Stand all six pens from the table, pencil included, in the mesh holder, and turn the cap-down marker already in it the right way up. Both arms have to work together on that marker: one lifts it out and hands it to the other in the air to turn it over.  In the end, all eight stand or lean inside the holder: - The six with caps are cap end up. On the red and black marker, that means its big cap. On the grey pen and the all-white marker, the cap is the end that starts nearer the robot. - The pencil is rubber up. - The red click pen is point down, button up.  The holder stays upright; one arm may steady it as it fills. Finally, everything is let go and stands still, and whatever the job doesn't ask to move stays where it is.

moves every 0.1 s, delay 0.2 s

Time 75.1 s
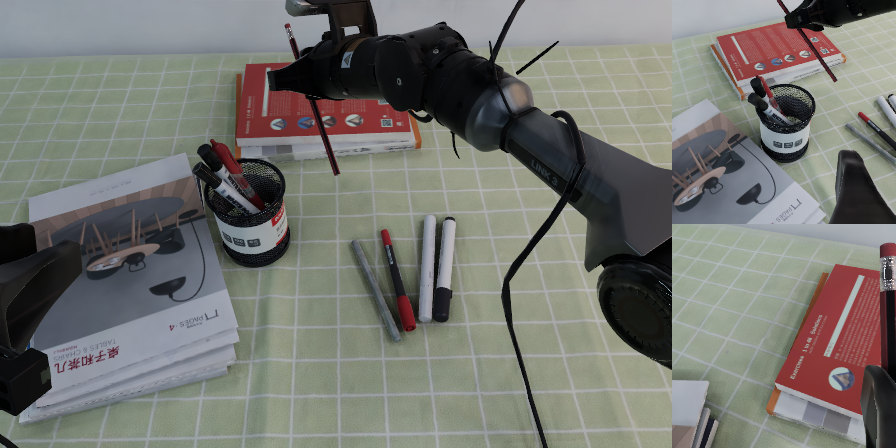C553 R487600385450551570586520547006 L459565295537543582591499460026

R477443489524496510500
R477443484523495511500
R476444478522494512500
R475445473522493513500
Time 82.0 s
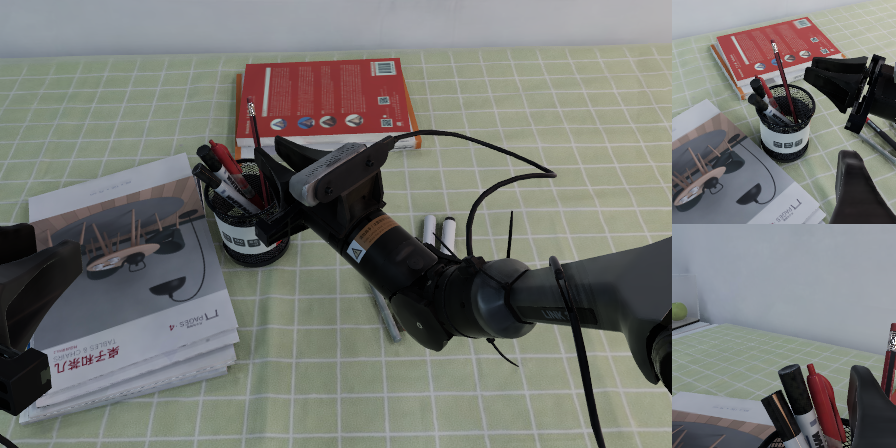C553 R481600351433493574574506567018 L459565295537543582591499460026

R505497493
R503497495
R501497497
R500497499
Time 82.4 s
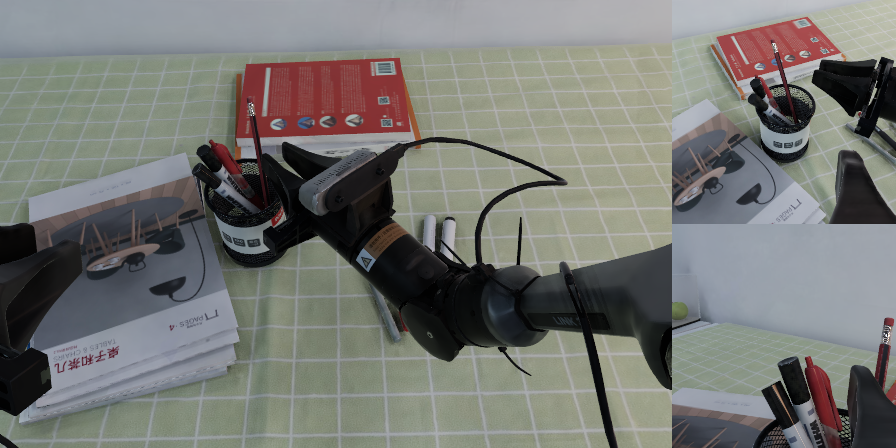C553 R483601349433493574574506567018 L459565295537543582591499460026

R499497499
R500497499
R500497499
R500497499
R500497499
R500497499
R499497499
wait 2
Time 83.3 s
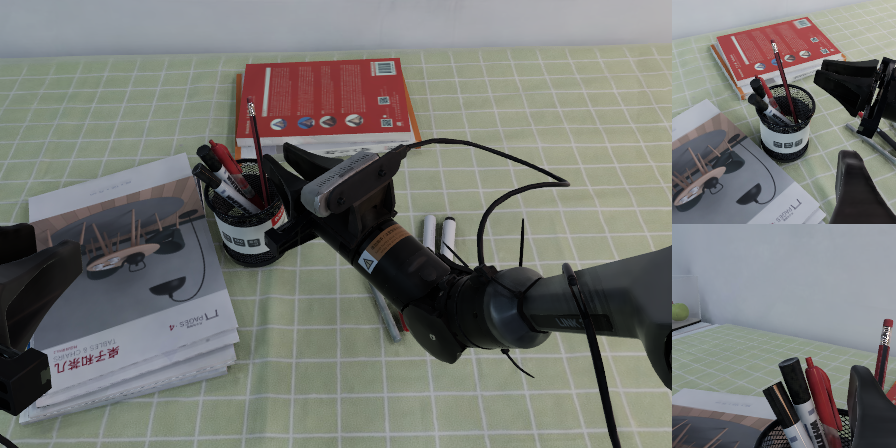C553 R483600349433492574574506567018 L459565295537543582591499460026

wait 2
R497497503503499492500
R493494504506499484500
R491493505509498478500
R489492505511498476500
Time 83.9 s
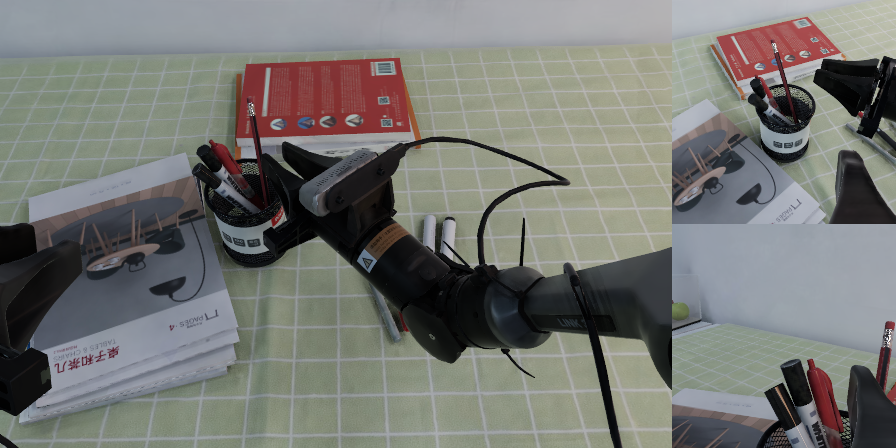C553 R482600349432495574574502568018 L459565295537543582591499460026

R492494505511497475500
R494495505511497474500
R497497504511497474500
R498497504511497474500
